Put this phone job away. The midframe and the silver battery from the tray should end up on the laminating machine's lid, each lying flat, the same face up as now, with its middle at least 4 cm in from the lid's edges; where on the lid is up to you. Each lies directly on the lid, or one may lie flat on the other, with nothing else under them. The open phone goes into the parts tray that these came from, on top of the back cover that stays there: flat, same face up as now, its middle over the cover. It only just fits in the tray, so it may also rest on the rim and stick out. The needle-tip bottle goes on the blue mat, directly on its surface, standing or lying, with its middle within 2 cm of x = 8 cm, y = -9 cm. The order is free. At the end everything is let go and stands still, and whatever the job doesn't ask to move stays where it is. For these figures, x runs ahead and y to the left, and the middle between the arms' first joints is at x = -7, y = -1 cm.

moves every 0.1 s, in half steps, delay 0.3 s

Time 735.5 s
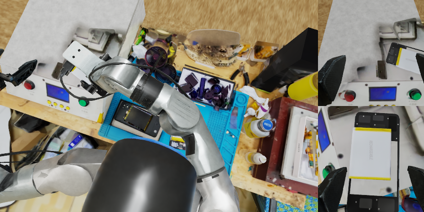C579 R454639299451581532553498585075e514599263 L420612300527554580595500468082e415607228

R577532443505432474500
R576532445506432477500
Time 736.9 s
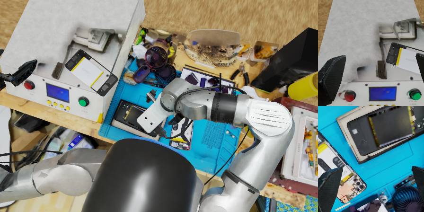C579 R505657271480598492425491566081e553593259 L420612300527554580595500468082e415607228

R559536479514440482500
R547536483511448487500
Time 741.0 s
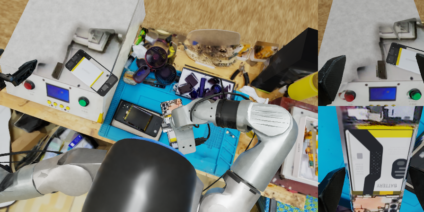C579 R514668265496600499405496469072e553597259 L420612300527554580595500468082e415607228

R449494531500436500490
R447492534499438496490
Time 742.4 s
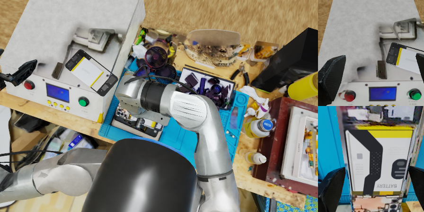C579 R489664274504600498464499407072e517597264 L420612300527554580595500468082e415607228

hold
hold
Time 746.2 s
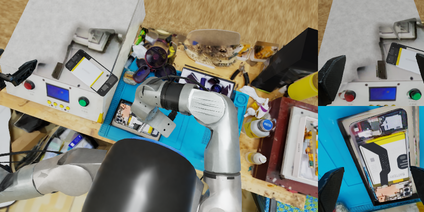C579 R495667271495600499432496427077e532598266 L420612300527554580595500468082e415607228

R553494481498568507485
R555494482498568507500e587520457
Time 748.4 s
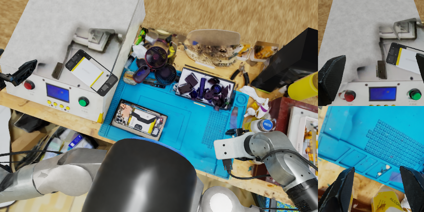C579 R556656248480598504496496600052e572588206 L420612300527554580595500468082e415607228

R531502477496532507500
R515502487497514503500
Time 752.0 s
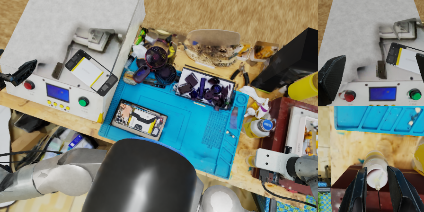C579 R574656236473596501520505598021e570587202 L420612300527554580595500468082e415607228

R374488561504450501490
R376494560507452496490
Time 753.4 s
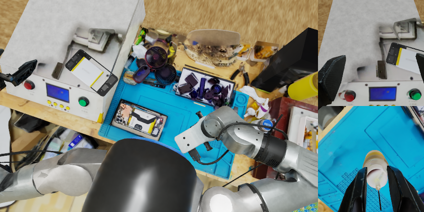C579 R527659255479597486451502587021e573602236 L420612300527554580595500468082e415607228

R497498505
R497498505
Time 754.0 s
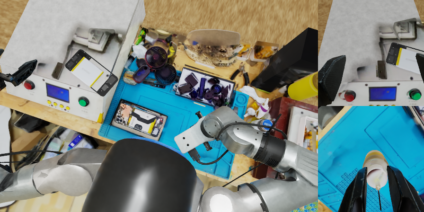C579 R527660255479597487451501587028e573602236 L420612300527554580595500468082e415607228

hold
hold
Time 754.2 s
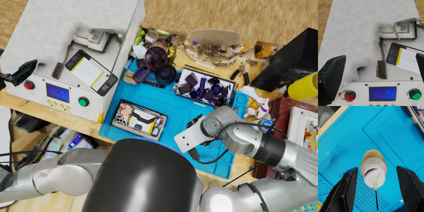C579 R527660256479597487451501587046e573602237 L420612300527554580595500468082e415607228

hold
hold
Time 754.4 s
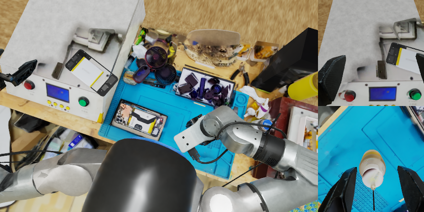C579 R527660256479597487450500587046e573602237 L420612300527554580595500468082e415607228

hold
hold
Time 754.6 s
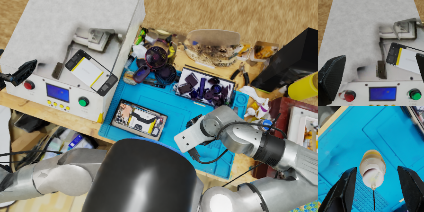C579 R527659256479597487450501587046e573602237 L420612300527554580595500468082e415607228

hold
R509484504
R517470510
R530454517
R535448521
R548446530
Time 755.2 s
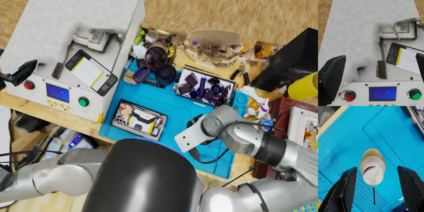C579 R528657256479597487450501587046e573600235 L420612300527554580595500468082e415607228

R558448536
R555456534
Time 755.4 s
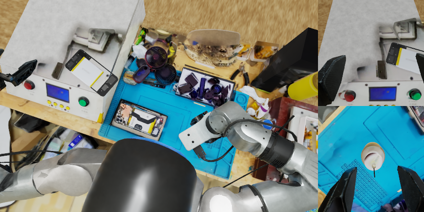C579 R531653258480597487450501587046e574598233 L420612300527554580595500468082e415607228

R548464530
R526480518
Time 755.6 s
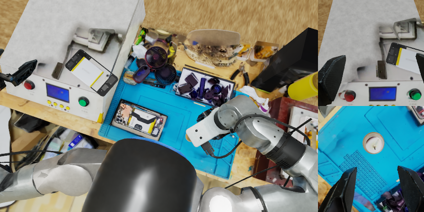C579 R536648261480597487450501587046e574596231 L420612300527554580595500468082e415607228

R513490509
R503496503
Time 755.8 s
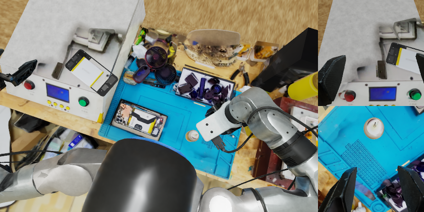C579 R541645263479597486449501586046e574595230 L420612300527554580595500468082e415607228

R503496503
R502496501
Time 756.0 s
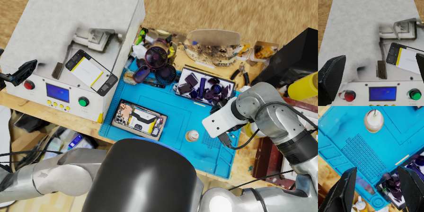C579 R542645264479597486449501586046e574595230 L420612300527554580595500468082e415607228

R501496502
hold
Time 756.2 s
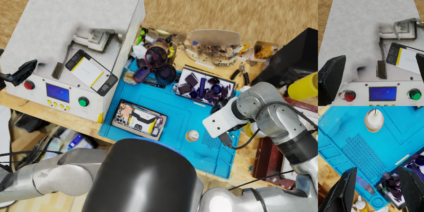C579 R542645264479597486449501586046e574595230 L420612300527554580595500468082e415607228

hold
hold
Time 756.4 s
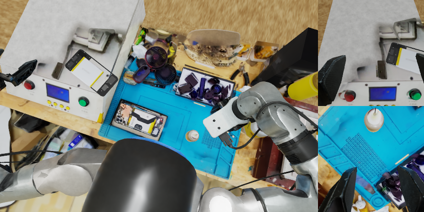C579 R542644264479597487450501586046e574595230 L420612300527554580595500468082e415607228

hold
hold
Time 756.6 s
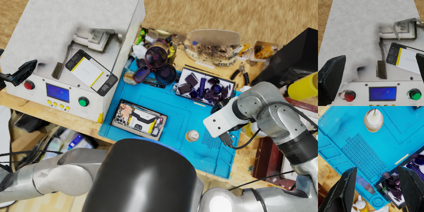C579 R542644264479597487450501586046e574595230 L420612300527554580595500468082e415607228

hold
hold
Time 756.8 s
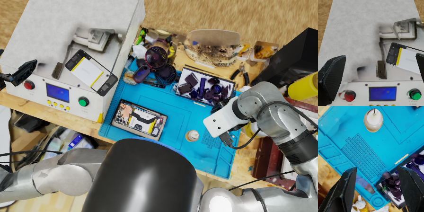C579 R542644265479597487450501586046e574595230 L420612300527554580595500468082e415607228

hold
hold
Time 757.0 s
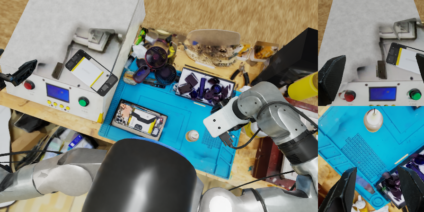C579 R542644265479597487450501586046e574595230 L420612300527554580595500468082e415607228

hold
hold
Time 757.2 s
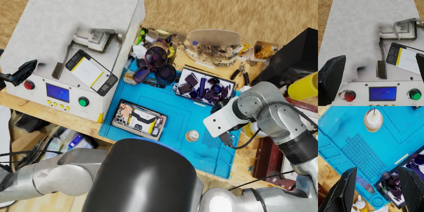C579 R542644265479597487450501586046e574595230 L420612300527554580595500468082e415607228

hold
hold
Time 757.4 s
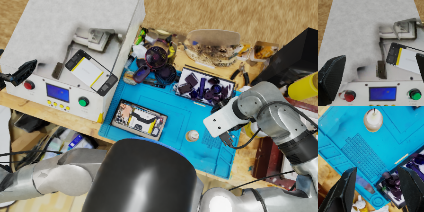C579 R542644265479597487450501587046e574595230 L420612300527554580595500468082e415607228

done
